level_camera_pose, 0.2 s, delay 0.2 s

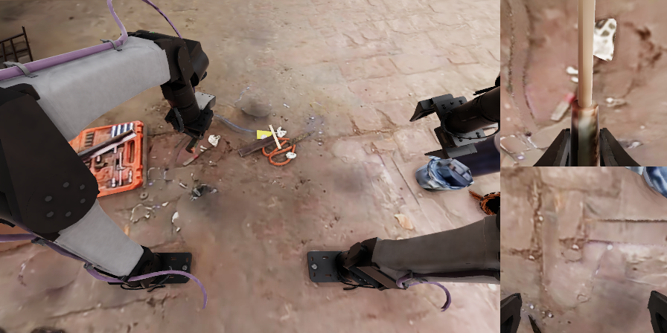R 442 400 250, 5 98 19, 23 18 -96, 89. L -152 452 285, -3 100 -2, 95 2 -30, 19. Camera 554, 0 92 38, 100 0 0
R611600312505598519523518404089 L462613321497600498595502470019

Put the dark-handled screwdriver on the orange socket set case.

R604597312507599514519513403089 L457609321496600503594504467000
